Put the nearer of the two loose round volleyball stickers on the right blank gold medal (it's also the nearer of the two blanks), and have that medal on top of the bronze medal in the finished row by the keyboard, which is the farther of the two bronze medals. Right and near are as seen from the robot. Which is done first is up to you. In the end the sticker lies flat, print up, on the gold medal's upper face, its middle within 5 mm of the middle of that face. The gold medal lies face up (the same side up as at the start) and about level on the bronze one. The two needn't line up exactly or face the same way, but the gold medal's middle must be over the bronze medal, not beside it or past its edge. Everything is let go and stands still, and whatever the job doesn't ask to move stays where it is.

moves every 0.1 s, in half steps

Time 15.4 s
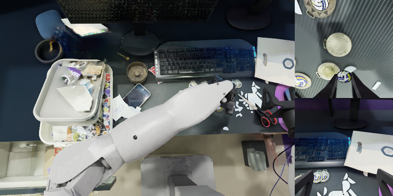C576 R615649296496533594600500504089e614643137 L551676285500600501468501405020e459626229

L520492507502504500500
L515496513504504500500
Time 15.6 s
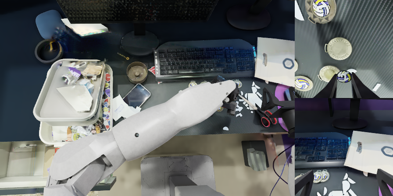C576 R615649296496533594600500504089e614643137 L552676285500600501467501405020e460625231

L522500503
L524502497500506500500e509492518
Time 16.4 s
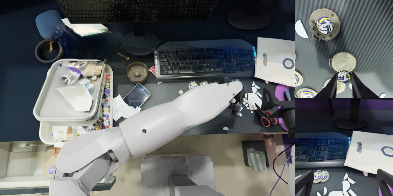C576 R615649296496533594600500504089e614643137 L558678285500600501464501407020e463624234

L504496502e497490512
L500492504
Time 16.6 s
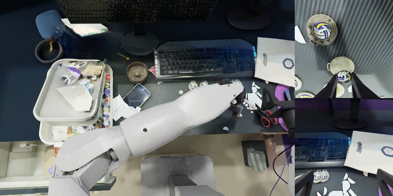C576 R615649296496533594600500504089e614643137 L559679284500600501463500407020e463623235

L500490508
L500492506
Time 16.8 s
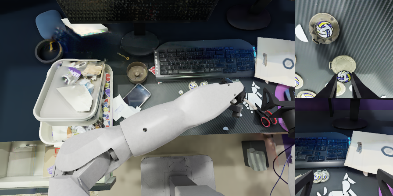C576 R615649296496533594600500504089e614643137 L559678285500600501463501407020e463623235

L502494504
hold
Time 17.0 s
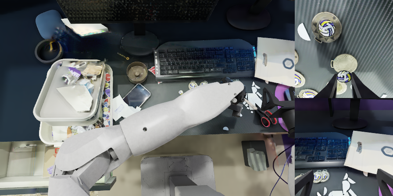C576 R615649296496533594600500504089e614643137 L559678285500600501463501407020e463623235

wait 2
L502504498
L504510494
L504512492
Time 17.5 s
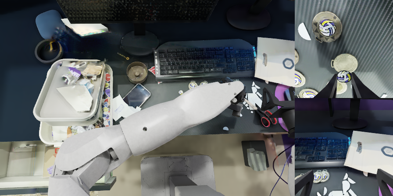C576 R615649296496533594600500504089e614643137 L558678285500600501463501407020e463623235

L504514494
L506518494
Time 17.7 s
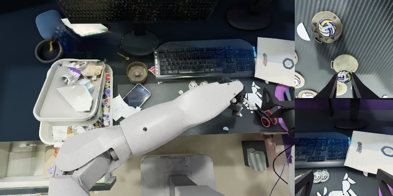C576 R615649296496533594600500504089e614643137 L559679285500600502464501407020e463623235

L506518492e502498504
L504512492e500496506
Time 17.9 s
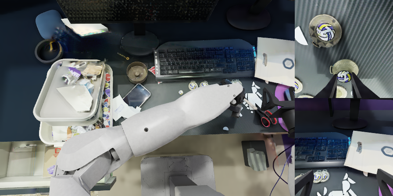C576 R615649296496533594600500504089e614643137 L559681284500600501463501407020e463624235

L500504496
L498498504
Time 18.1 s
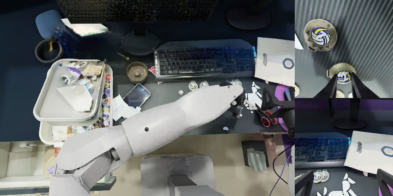C576 R615649296496533594600500504089e614643137 L560681284500600501463501407020e463623235

hold
hold
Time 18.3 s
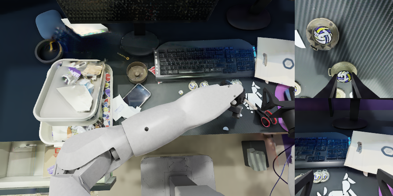C576 R615649296496533594600500504089e614643137 L560681284500600501463501407020e463623235

hold
L502502500
L504504500
L504502500500502500535
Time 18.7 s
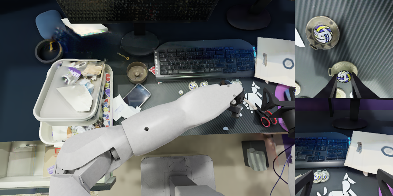C576 R615649296496533594600500504089e614643137 L559681284500600501464501407025e463623235

L504500498500502500535
L504500498500500500523
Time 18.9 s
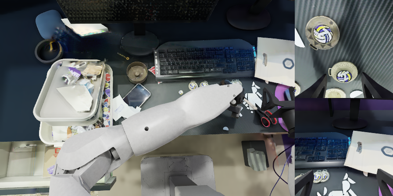C576 R615649296496533594600500504089e614643137 L559681284500600501463501407051e463623235

L504500498500500500506
hold
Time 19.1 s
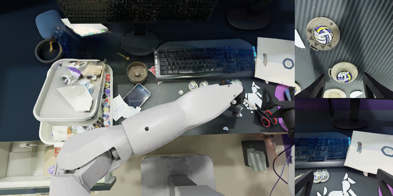C576 R615649296496533594600500504089e614643137 L560681284500600501463501407053e463623236

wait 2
L502500502
L504500504
L502506502
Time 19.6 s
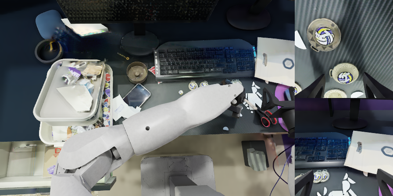C576 R615649296496533594600500504089e614643137 L560681285500600501463501407053e464623236

L502512500
L500514500
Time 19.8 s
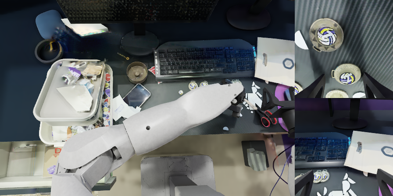C576 R615649296496533594600500504089e614643137 L560682285500600502463501407053e464623236

L500510498
L500508496
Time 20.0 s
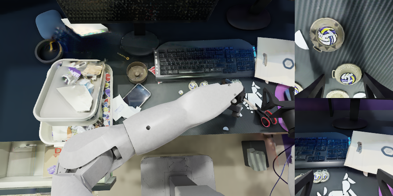C576 R615649296496533594600500504089e614643137 L560682285500600502463501407054e464623236

L500508496
L500508496
L500508496
L500506496
L500506496
L500506496
L500506496
L500506496
L500506496
L500506498
L500506496
L500488498
L500472496
L494474494500502500478
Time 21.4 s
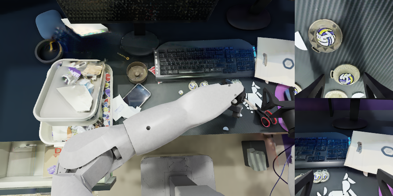C576 R615649296496533594600500504089e614643137 L560681285500600501464501407054e464623236

L490482496500502500478
L490494502500500500488
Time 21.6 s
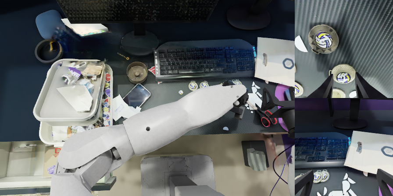C576 R615649296496533594600500504089e614643137 L561679283501600501462501407031e464623236

L492504504
L494504504
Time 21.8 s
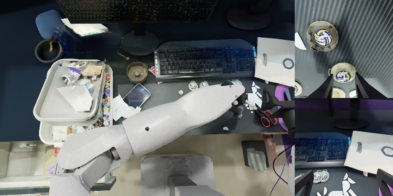C576 R615649296496533594600500504089e614643137 L560680284500600501463501407030e463623236

hold
L498496502
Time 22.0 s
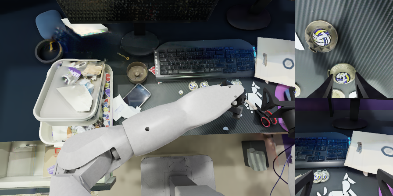C576 R615649296496533594600500504089e614643137 L560681283500600501463501407030e463623236

L500494504
L500494502
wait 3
L496500502
L496500504
L496506502
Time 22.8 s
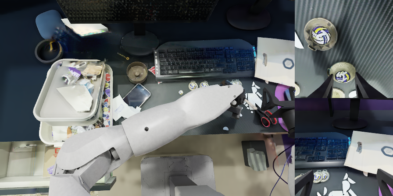C576 R615649296496533594600500504089e614643137 L559681284500600501463501407030e463623235

L498512500
L500510500
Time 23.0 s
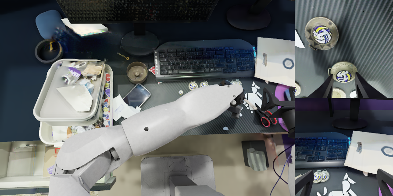C576 R615649296496533594600500504089e614643137 L559681284500600502462501407030e463623235

L500508498
L502504498
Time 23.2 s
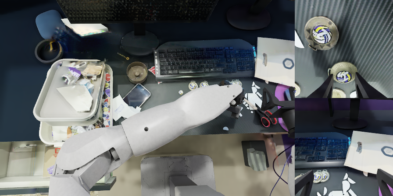C576 R615649296496533594600500504089e614643137 L559681284500600501463501407030e463623235

L502504498
L500504498
L500504498
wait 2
L498502500500500500486
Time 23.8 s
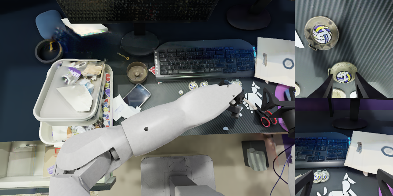C576 R615649296496533594600500504089e614643137 L559681284500600501463501407028e463623235

L498502500500500500486
L500502500500500500491
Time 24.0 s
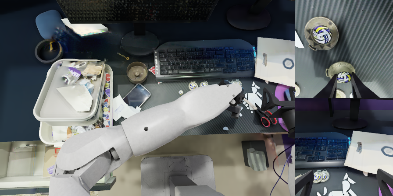C576 R615649296496533594600500504089e614643137 L559681284500600501463501407020e463623235

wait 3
L500494500500500500507
L500486500
L502488500
L506488500
L506490500
L504492500
L502492500
L502492500
L502490500
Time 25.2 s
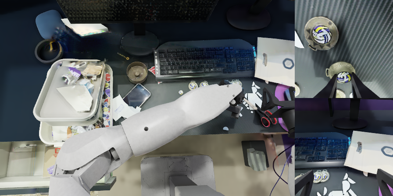C576 R615649296496533594600500504089e614643137 L559681284500600501463501407020e463623235

L502492500
L502494502
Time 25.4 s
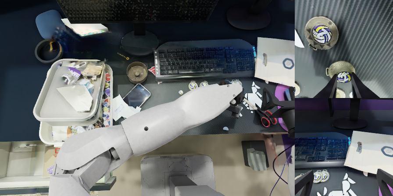C576 R615649296496533594600500504089e614643137 L559681284500600501463501407020e463623235

hold
hold
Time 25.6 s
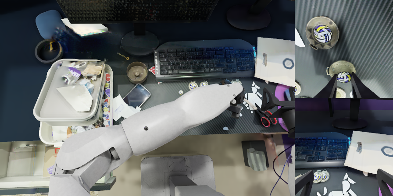C576 R615649296496533594600500504089e614643137 L559681284500600501463501407020e463623236

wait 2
L506500500
L512500503
L510502502
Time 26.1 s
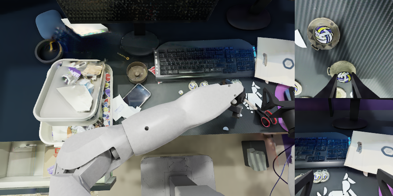C576 R615649296496533594600500504089e614643137 L560680284500600501463501407020e463623236

L508500500
hold
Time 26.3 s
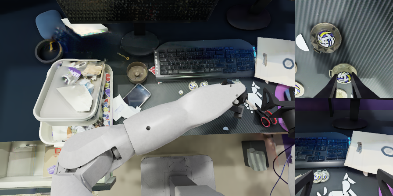C576 R615649296496533594600500504089e614643137 L561680284501600501462501407020e464623236

hold
hold
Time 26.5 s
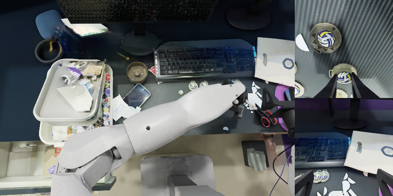C576 R615649296496533594600500504089e614643137 L561680284501600501463501407020e464623236

L498502500500500500535
L500502500500500500535
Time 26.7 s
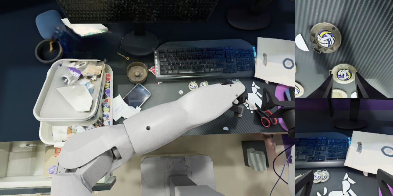C576 R615649296496533594600500504089e614643137 L561680284500600501463501407040e464623236

L500502500500500500523
L500500500500500500505
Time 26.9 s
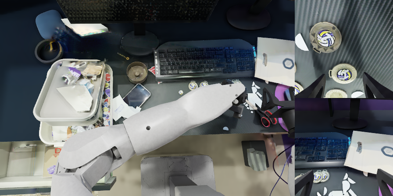C576 R615649296496533594600500504089e614643137 L561680284500600501463501407053e464623236

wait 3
L500506498
L500512498
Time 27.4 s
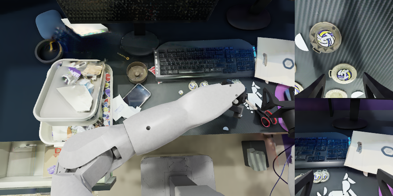C576 R615649296496533594600500504089e614643137 L561680284500600501463501407053e464623236

L500516498
L500518498
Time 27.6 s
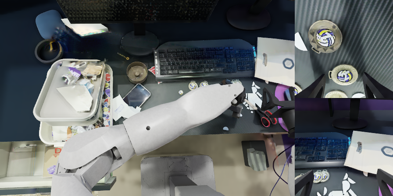C576 R615649296496533594600500504089e614643137 L560682285500600501463501407053e464624236

L500514498
L502512498
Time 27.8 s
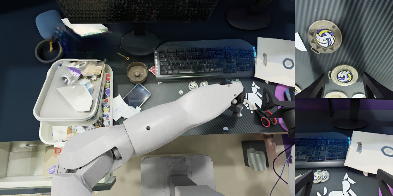C576 R615649296496533594600500504089e614643137 L560682285500600501463501407053e464624236

L502510498
L502510496
L502510498
L502512498
L502510498
L500510498
L502510498
L502510496
L502510498
L500510498
L502510498
L502510498
L502510496502500500495
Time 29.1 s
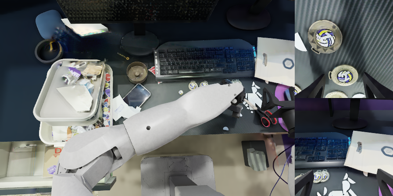C576 R615649296496533594600500504089e614643137 L560682285500600501463501407053e464624236

L502510496502500500495
L502510498502500500494
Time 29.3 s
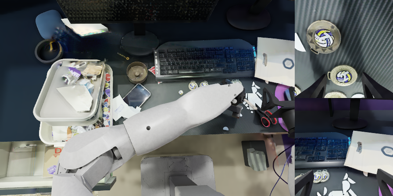C576 R615649296496533594600500504089e614643137 L560682284500600500463500407049e464624236

L502510500502500500494
L502510500502500500494
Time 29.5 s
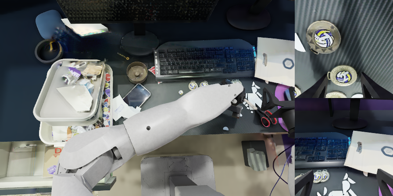C576 R615649296496533594600500504089e614643137 L560682284500600500463500407046e464624236

L502510500502500500494
L502510500502500500494
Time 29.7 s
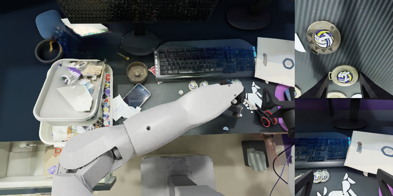C576 R615649296496533594600500504089e614643137 L560682284500600500463500407042e464624236

L502510500502500500494
L502510500502500500494
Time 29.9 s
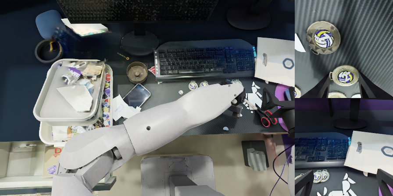C576 R615649296496533594600500504089e614643137 L560682284500600500463500407041e464624236

L502508500502500500495
L500508500502500500495
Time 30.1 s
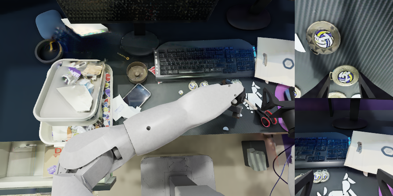C576 R615649296496533594600500504089e614643137 L560682284500600500463500407040e464624236

L500498500502500500507
L500488500
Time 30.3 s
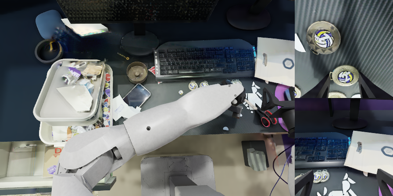C576 R615649296496533594600500504089e614643137 L561682284500600501463501407040e464624236

L506474508
L509460514
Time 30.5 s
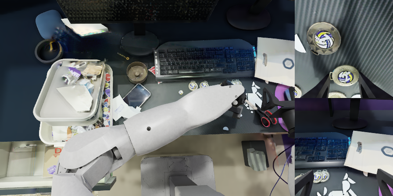C576 R615649296496533594600500504089e614643137 L561682284500600502463501407040e464624236

L520458537
L532460553
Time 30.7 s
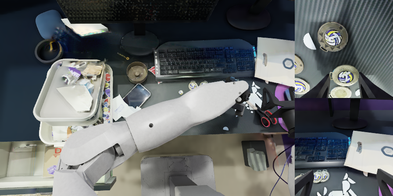C576 R615649296496533594600500504089e614643137 L563678288499600502463501407040e467622239

L526470543
L521480531e519480531
